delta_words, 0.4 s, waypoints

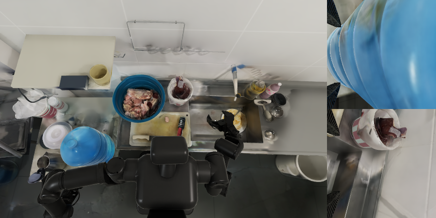R 344 1138 329, -22 58 78, 96 -1 28, 95. L -559 1295 -36, 4 73 68, 100 -1 -4, 95. Camera 1506, 0 96 29, 100 0 0

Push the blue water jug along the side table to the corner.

L left 2 up 6 away 54 tipaway 6
